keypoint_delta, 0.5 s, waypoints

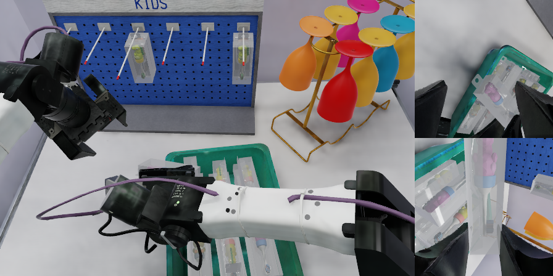R -70 564 376, -13 54 83, 6 -83 55, 29. L -229 498 439, 1 86 52, 74 -35 57, 83. Camera 751, -3 76 65, 100 4 0

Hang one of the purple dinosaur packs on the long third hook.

R474526509490421548471434509 L508491521497536457552516412
